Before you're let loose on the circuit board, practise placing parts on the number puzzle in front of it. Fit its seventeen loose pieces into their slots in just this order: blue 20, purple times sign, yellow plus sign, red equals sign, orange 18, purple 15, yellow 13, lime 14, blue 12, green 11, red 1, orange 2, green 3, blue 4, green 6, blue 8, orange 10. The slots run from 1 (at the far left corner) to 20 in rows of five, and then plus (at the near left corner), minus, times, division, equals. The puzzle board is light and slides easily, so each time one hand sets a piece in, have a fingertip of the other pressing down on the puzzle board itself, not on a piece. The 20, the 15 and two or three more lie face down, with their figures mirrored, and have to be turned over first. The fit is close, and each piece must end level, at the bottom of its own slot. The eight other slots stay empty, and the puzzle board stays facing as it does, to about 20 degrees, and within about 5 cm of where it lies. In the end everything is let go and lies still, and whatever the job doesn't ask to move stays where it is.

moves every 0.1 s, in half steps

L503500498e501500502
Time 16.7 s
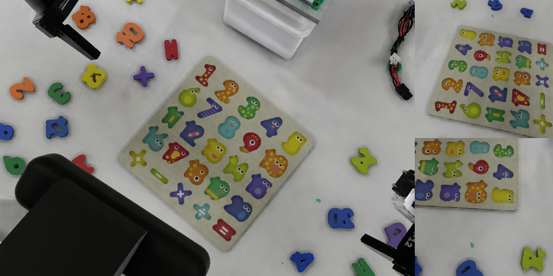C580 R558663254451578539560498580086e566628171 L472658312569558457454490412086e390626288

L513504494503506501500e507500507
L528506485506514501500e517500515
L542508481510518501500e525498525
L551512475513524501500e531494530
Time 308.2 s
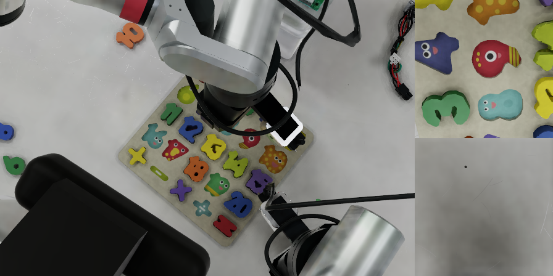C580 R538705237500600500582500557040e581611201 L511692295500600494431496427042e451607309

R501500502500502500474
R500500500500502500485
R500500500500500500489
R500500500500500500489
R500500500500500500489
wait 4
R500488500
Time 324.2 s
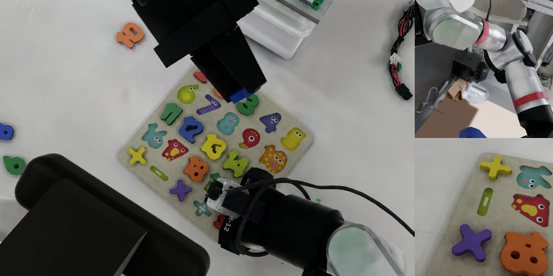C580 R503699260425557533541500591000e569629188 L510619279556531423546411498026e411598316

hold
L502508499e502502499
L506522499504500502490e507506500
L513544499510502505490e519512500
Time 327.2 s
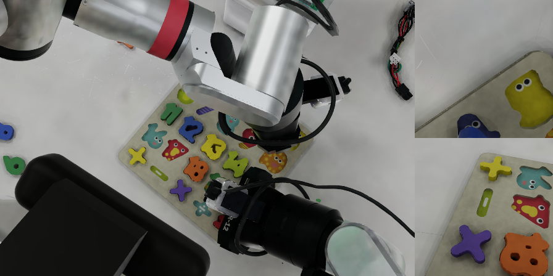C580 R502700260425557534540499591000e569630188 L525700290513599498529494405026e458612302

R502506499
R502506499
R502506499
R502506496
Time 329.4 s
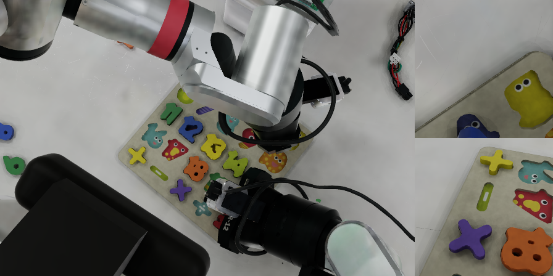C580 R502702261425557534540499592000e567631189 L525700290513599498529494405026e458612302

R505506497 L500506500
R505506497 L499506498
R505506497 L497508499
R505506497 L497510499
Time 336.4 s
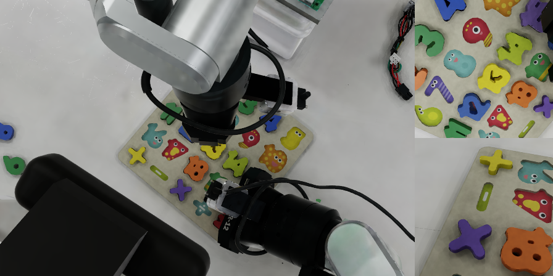C580 R502702261425557534540499591000e567631189 L501675287504599490491491401041e439599315

R504506495 L425560497494514494500e411558494
R504506495 L415560497497514495500e402554486
R504506495 L406556493500514496500e395550479
R504506495 L398552488500516496500e389542470
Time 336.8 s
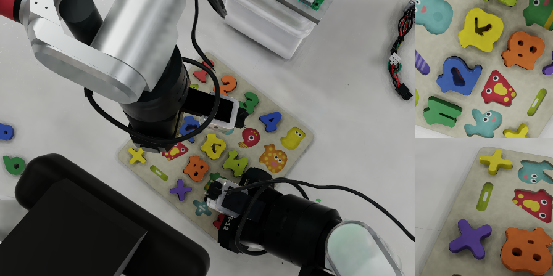C580 R502702261425557534540499591000e567631189 L483687286507599488479489403041e419609312

R504506495 L391548488501516497500e385532464
R504506495 L387542486503518498500e385522456
R504506495 L385532482506518499500e389510451
R504506495 L386524480508518502500e395498450
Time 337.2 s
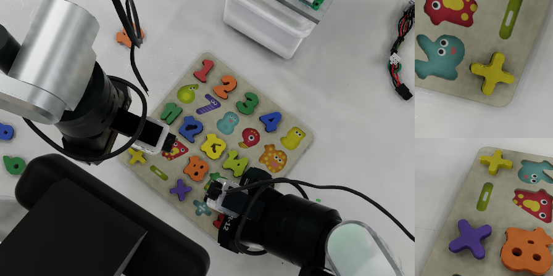C580 R502702261425557534540499591000e567631189 L461694283507599490464493407041e397613304

R504506495 L389514478509520504500e404486449
R504506495 L394506474509522504500e413476451
R504506495 L400498476508524505500e421468453
R504506495 L410492476508524505500e433464457
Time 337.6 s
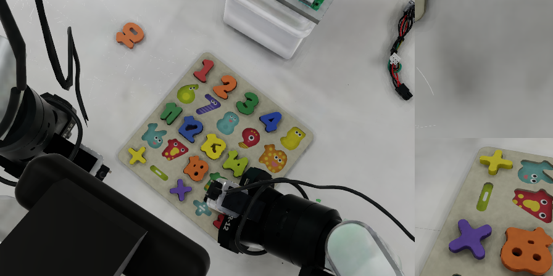C580 R502702261425557534540499591000e567631189 L441694278504600495449498414041e380608294

R504506495 L421486479508522505500e443462462
R504506495 L432484479506520506500e455462469
R504506495 L446484482506518506500e465466475
R504506495 L458486486505514504500e474472481
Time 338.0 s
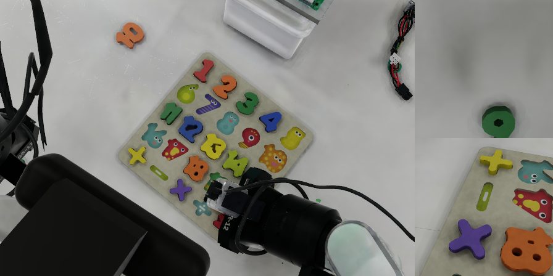C580 R502702261425557534540499591000e567631189 L429691274501600499437499422041e372602288

R504506495 L470490490504510502500e482476486
R504506495 L481494496503506501500e490486492
R504506495 L493496500e495494496
R504506495 L498498504
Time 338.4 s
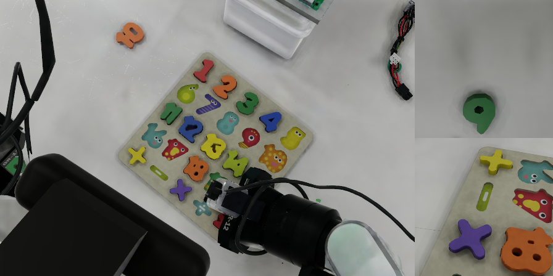C580 R502702261425557534540499591000e567631189 L426690272500600499434499425041e369599287

R504506495 L500500504
R504506495
R504506495
R504506495 L500500504
R504506495
R504506495
R504506495
R504506495
R504506495
R504506495 L501518502e501516490
R504506495 L503558505e498550463
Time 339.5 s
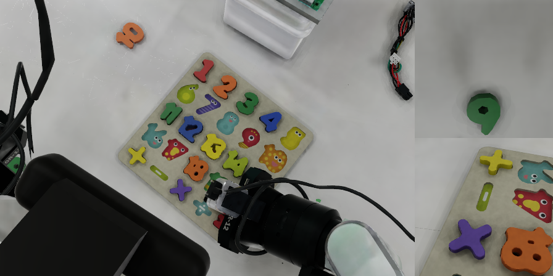C580 R502702261425557534540499591000e567631189 L426693274500600501433500426041e369601285

R504506495 L502588499e499574439
R504506495 L497576492e501560445
R504506495 L496536490e502528473
R504506495 L500508496
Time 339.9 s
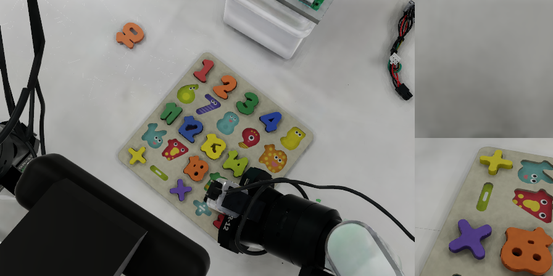C580 R502702261425557534540499591000e567631189 L426705273500600500434500425041e369611277

R504506495
R504506495
R504506495
R504506495
R504506495
R504506495
R504506495
R504506495 L500500500500500500474
R504506495 L500500500500500500474
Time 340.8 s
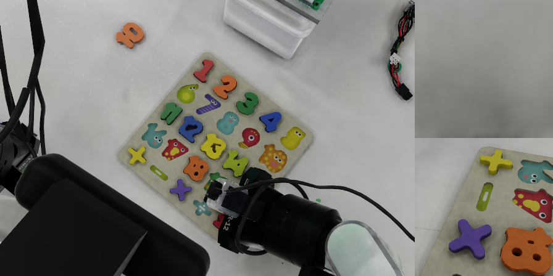C580 R502702261425557534540499591000e567631189 L426705273500600500434500425029e369611277

R504506495 L500500500500500500485
R504506495 L500500500500500500489
R504506495 L500500500500500500489
R504506495 L500500500500500500489
R504506495
R504506495
R504506495
R504506495
R504506495 L500488500
R504506495 L500476500
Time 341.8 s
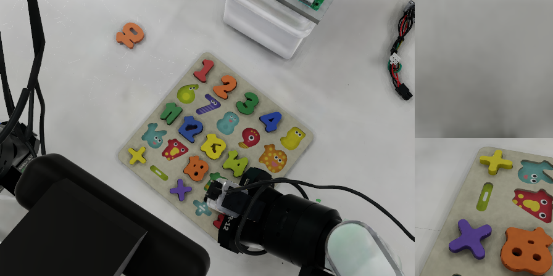C580 R502702261425557534540499591000e567631189 L426703273500600501434501425027e369610278

R504506495 L515458509499514498490
R504506495 L532446513495528496490
R504506495 L526464512498520497490
R504506495 L509488506
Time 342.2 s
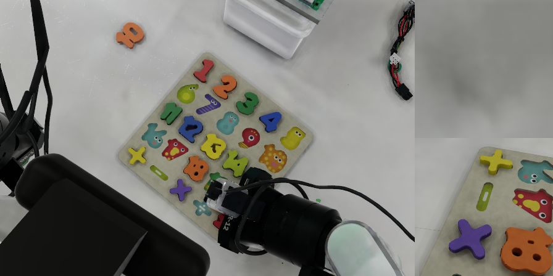C580 R502702261425557534540499591000e567631189 L430696275502600499425501434027e370607282

R504506495
R504506495
R504506495
R504506495
R504506495 L500500496
R504506495
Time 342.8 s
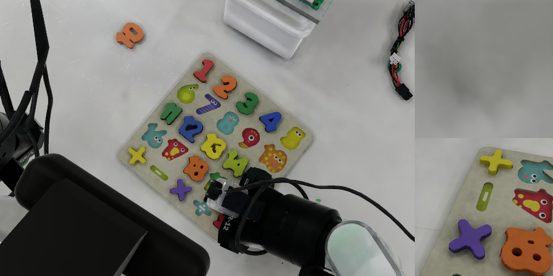C580 R502702261425557534540499591000e567631189 L430696275502600499425501434027e370607283

R504506495 L502500499e501500502
R504506495 L513502501499508498490e508504509
R504506495 L529504505499516494490e516510518
R504506495 L546506509497524492490e527516528
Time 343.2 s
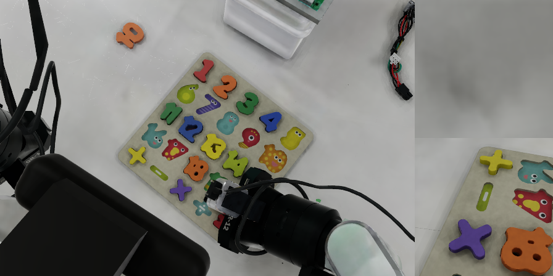C580 R502702261425557534540499591000e567631189 L434696275504600498420502441027e373608285

R504506495 L557504512497532492490e537520536
R504506495 L568502514498538489490e545518545
R504506495 L573500518500542488490e552514550
R504506495 L578496522503546489490e560510554
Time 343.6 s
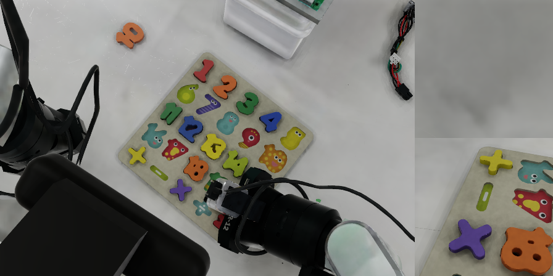C580 R502702261425557534540499591000e567631189 L447696277509599494406507466027e382611294

R504506495 L580492525504550491490e567504557
R504506495 L581488527504552491490e572496559
R504506495 L576484530506552491490e573488556
R504506495 L570482532508550495490e573480553
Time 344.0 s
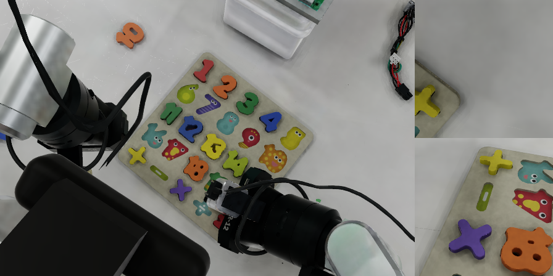C580 R502702261425557534540499591000e567631189 L462694282512599492401512503027e396610305

R504506495 L565480535510548496490e573474549
R504506495 L560478535511544495490e569470542
R504506495 L553478535512538497490e560466535
R504506495 L544478532512534500490e553468528
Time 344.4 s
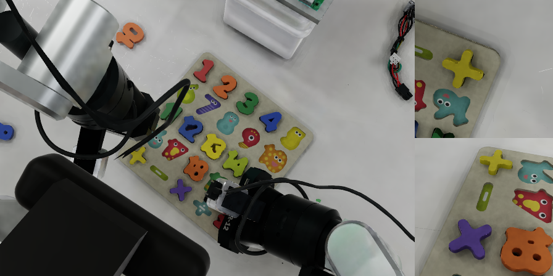C580 R502702261425557534540499591000e567631189 L472690288512599496407512534027e409604313

R504506495 L535480530510528501490e543472520
R504506495 L525484522507520500490e530476514
R504506495 L516490514504512500490e520484509
R504506495 L508496505e508494505
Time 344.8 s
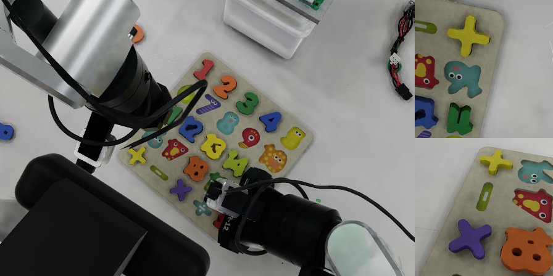C580 R502702261425557534540499591000e567631189 L477687292511599499412511546027e415600316

R504506495
R504506495
R504506495
R504506495
R504506495
R504506495
R504506495
R504506495
R504506495 L505504504500502500490e504504500
R504506495 L517514513504512500490e513512499
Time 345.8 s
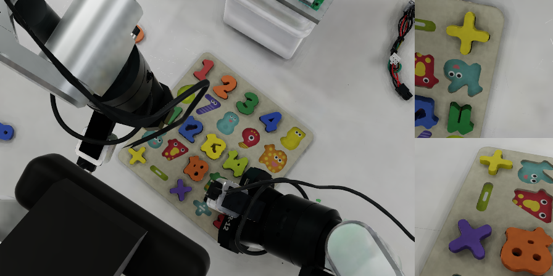C580 R502702261425557534540499591000e567631189 L478688293511599499413510549027e416601316

R504506495 L533526522506522499490e526522496
R504506495 L547534530511530498490e536530494
R504506495 L553538535513534499490e543534490
R504506495 L552540531512534500490e545534488
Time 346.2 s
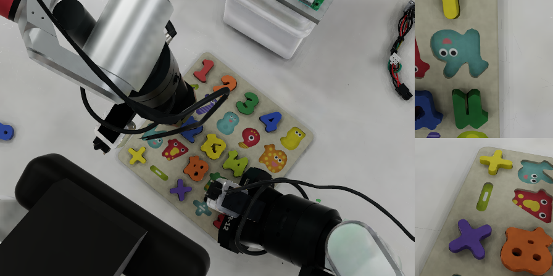C580 R502702261425557534540499591000e567631189 L486695298511599503427506568027e423606315

R504506495 L548536527512530500490e542530488
R504506495 L539528520510526501490e533524489
R504506495 L525516513507516500490e521514492
R504506495 L511506507503506498490e508506497
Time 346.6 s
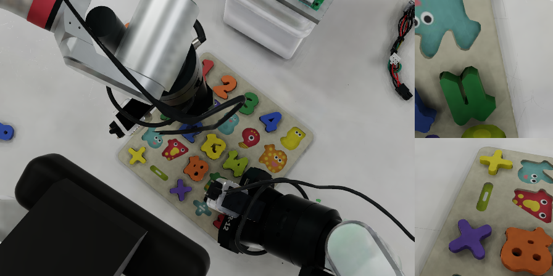C580 R502702261425557534540499591000e567631189 L492700301511599506438502578027e429610313

R504506495 L505500504
R504506495
R504506495
R504506495
R504506495
R504506495
R504506495
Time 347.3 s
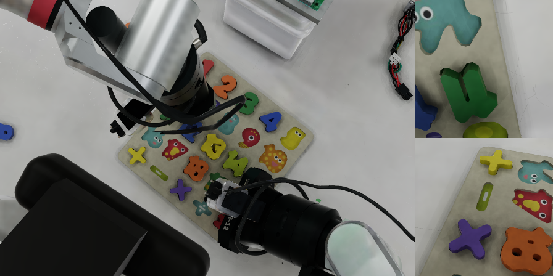C580 R502702261425557534540499591000e567631189 L493700302512599507438502579027e429610313

R504506495
R504506495
R504506495 L498504501
R504506495 L498506501
R504506495 L497506499
R504506495 L499506498
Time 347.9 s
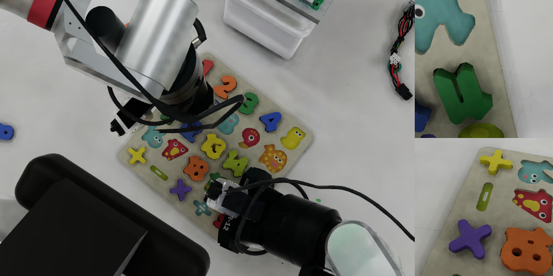C580 R502702261425557534540499591000e567631189 L493701302512599507438502579027e429611312

R504506495 L501508497
R504506495 L501508497
R504506495 L501508497
R504506495 L499508498
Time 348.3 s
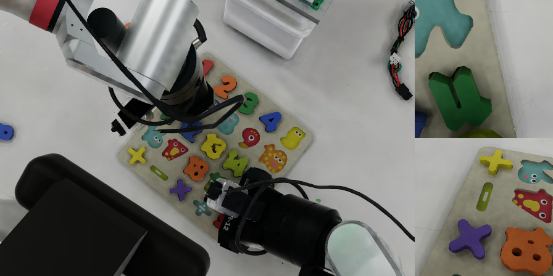C580 R502702261425557534540499591000e567631189 L493702302512599507438502579027e429611312

R504506495 L500506496
R504506495 L500506496
R504506495 L501506497
R504506495 L498504497
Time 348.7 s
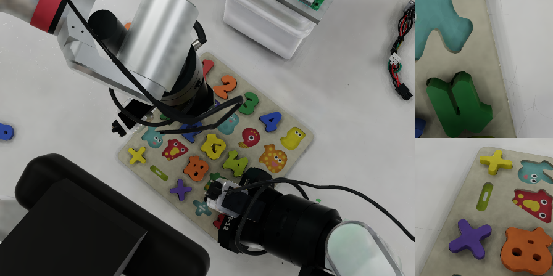C580 R502702261425557534540499591000e567631189 L493703302512599507438502579027e429612312

R504506495 L496502493
R504506495 L494502494
R504506495 L494502494
R504506495 L496500498498500504490
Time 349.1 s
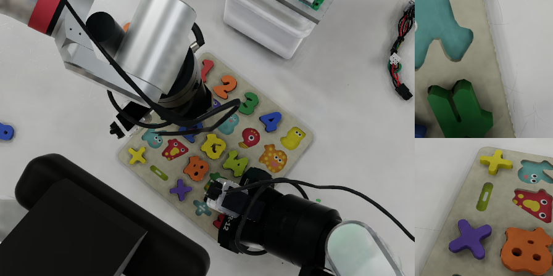C580 R502702261425557534540499591000e567631189 L492703302512599507439502579027e429612312

R504506495 L498500497495500508490
R504506495 L499502498495498508490
R504506495 L499502498495498508490
R504506495 L499500498495498508490
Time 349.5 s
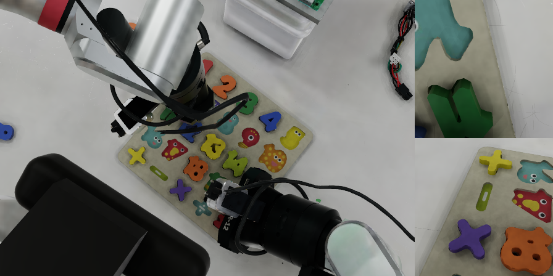C580 R502702261425557534540499591000e567631189 L492704302507600504439501579027e431612312

R504506495 L501500497495500508490
R505506497 L501500497495500508490
R504506495 L502500499495498508490
R504506495 L502500499494498506490
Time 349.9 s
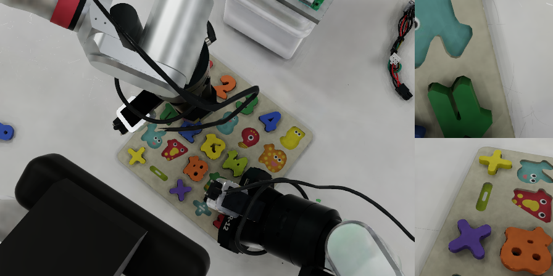C580 R502702261425557534540499591000e567631189 L492704302502600502439500579027e434612311

R505506497 L502498499494498506490
R505506497
R504506495 L502500499
R504506495
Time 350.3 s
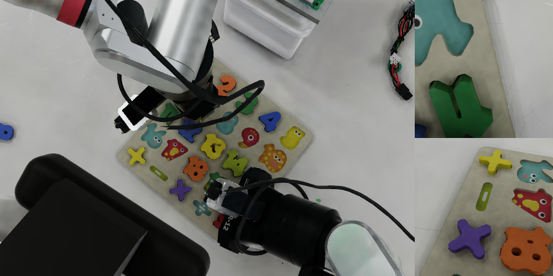C580 R502702261425557534540499591000e567631189 L492704302500600500438500579027e435612311

R504506495 L502502499
R505506497 L502502499
R505506497
R504506495
R504506495
R504506495
R504506495
R505506497
R504506495
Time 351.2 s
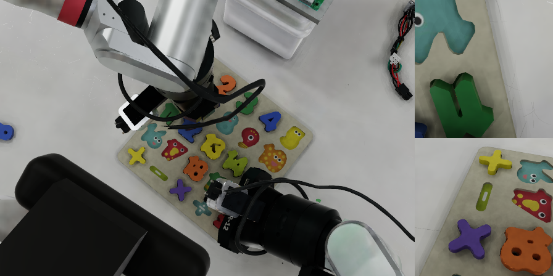C580 R502702261425557534540499591000e567631189 L492704302500600500438500578027e435612311

R504506495 L499500498498500501514
R504506495 L499500498498500501506
R504506495
R504506495
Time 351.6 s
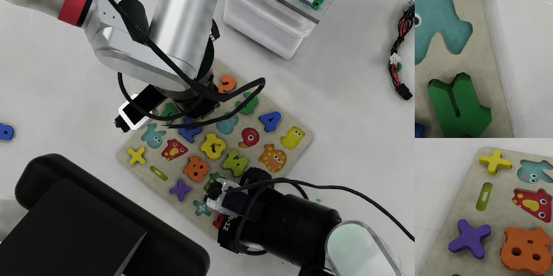C580 R502702261425557534540499591000e567631189 L492704302499600500438500578033e435612311

R505506497
R505506497
R504506495
R505506497
R504506495
R504506495 L501488502
R505506497 L501476502
R504506495 L502444503502500499509
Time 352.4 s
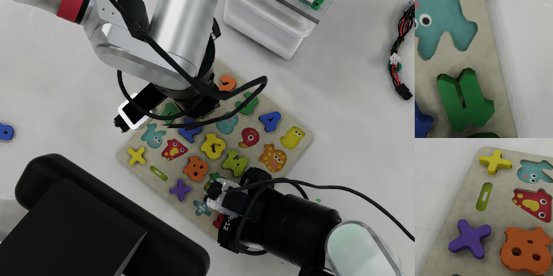C580 R502702261425557534540499591000e567631189 L492700301499600499438500579035e435610312

R504506495 L501420502502500499509
R504506495 L503410505502500499506
R504506495 L501412506
R504506495 L503448505e498454515
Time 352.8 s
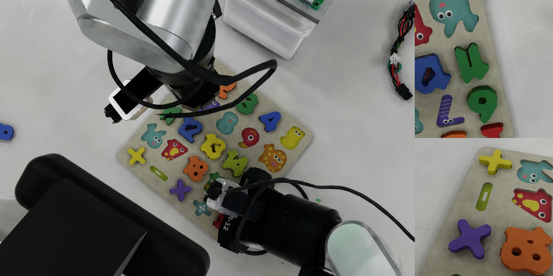C580 R502702261425557534540499591000e567631189 L492684302499600499438500578042e433602316

R504506495 L502482503e503474508
R505506497 L497500502
R504506495
R504506495
R504506495
R504506495
R505506497
R504506495
R504506495 L497500499e496502500
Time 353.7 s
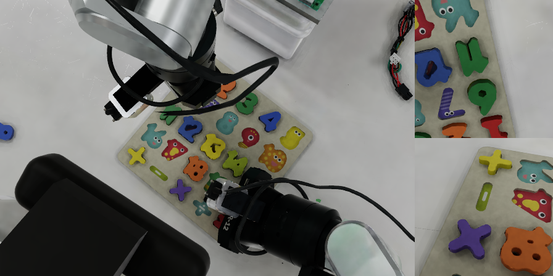C580 R502702261425557534540499591000e567631189 L492683302499600500438500578042e433600317

R504506495 L494504494498504497500e487508499
R504506495 L490512488495508496500e476516496
R505506497 L481518481492510495500e468526494
R504506495 L473520477490512495500e456532490
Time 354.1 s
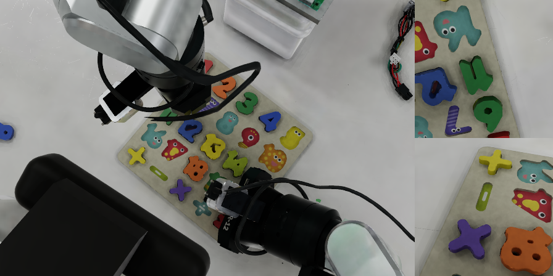C580 R502702261425557534540499591000e567631189 L489686299502600495443505582042e428603316

R504506495 L468524475490514492500e447536486
R505506497 L462526474489516490500e436538481
R505506497 L455526474489516490500e430538475
R504506495 L447526476492516491500e422536469
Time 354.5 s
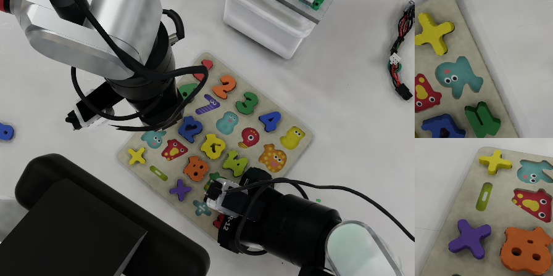C580 R502702261425557534540499591000e567631189 L481691293507599487455515588042e415610311

R505506497 L438524477494518490500e416532463
R504506495 L433522480496518490500e411526456
R504506495 L427520485501518490500e409518453
R504506495 L422516488502520492500e409510449
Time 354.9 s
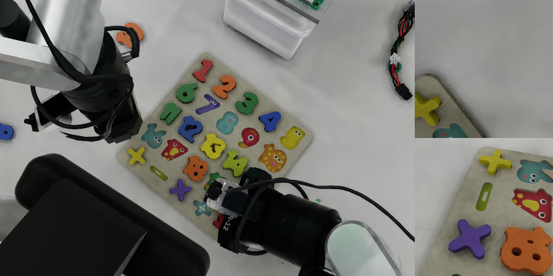C580 R502702261425557534540499591000e567631189 L468695290512598484470519594042e398615303

R504506495 L414514490504520495500e411500445
R504506495 L410510493508520497500e416490444
R505506497 L406504493511522498500e419480442
R505506497 L407500495513524501500e425474445
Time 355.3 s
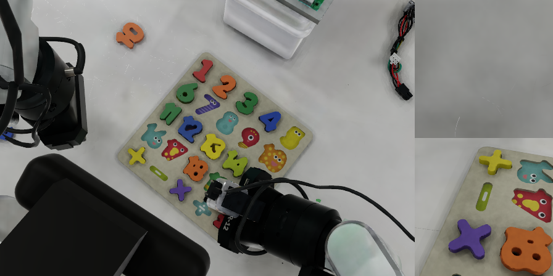C580 R502702261425557534540499591000e567631189 L450696288512599488487513598042e381613292

R504506495 L407496495512526504500e435468449
R504506495 L411492494510526505500e441462452
R504506495 L417488495511526507500e449460456
R504506495 L424486496510528508500e458460463
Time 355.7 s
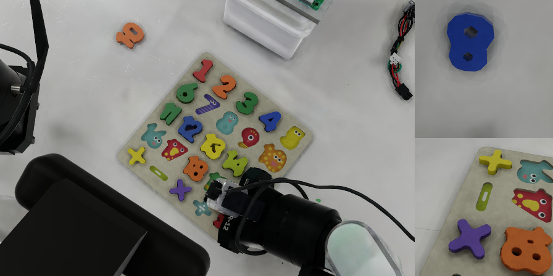C580 R502702261425557534540499591000e567631189 L432694287507600494508505600042e370605283

R504506495 L432486493510526508500e465460467
R504506495 L440484495510522508500e471462473
R504506495 L452484495507522507500e479466478
R505506497 L463488497504518507500e485472483
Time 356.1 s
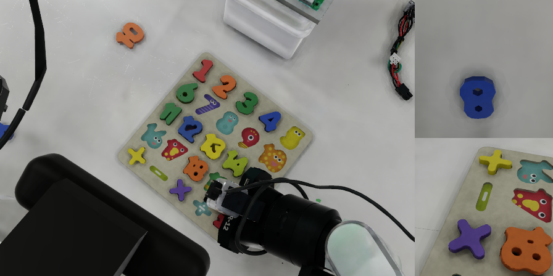C580 R502702261425557534540499591000e567631189 L421691286501600499524501597042e364598278

R505506497 L474490500503512505500e488480489
R504506495 L484494501504508502500e493486493
R505506497 L492498503e497492495
R504506495 L499498503
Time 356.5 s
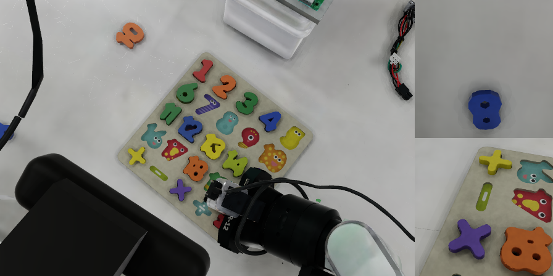C580 R502702261425557534540499591000e567631189 L418690285499600500529501596042e363596276

R504506495 L500498504
R505506497 L500498504
R504506495 L500500504
R504506495
R504506495
R504506495
R504506495
R504506495 L499518503e502516492
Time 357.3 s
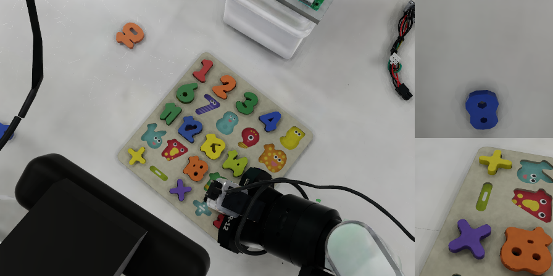C580 R502702261425557534540499591000e567631189 L418691286499600500529500596042e363597276

R505506497 L499556506500498500500e507552477
R505506497 L503588498e515580464
R504506495 L508576490e519570469
R505506497 L506536491e510532486
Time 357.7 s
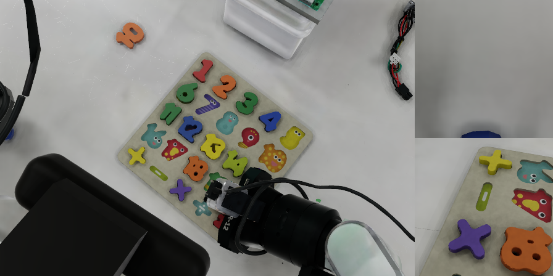C580 R502702261425557534540499591000e567631189 L419704286499600500528500596042e366608271

R504506495 L502508499
R504506495
R504506495
R504506495
R504506495
R504506495
R504506495
R505506497
